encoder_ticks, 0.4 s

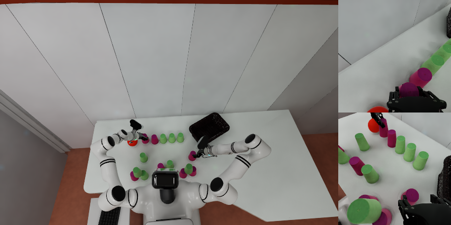R joints 66 47 -14 108 142 3 129, 328 -212 141, 31 38 -87, 76 -64 0, 61. L joints -79 -79 23 -58 -18 -16 75, 497 166 104, 39 -33 -86, -65 -76 0, 45. Camera -153 -14 1431, 54 -2 -84, -6 -100 -2
2802,2581,1885,3282,3667,2083,3519,61,1145,1149,2305,1393,1847,1863,2901,45

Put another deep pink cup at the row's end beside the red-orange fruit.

2771,2597,1893,3272,3654,2095,3510,62,1152,1126,2309,1423,1846,1855,2896,36
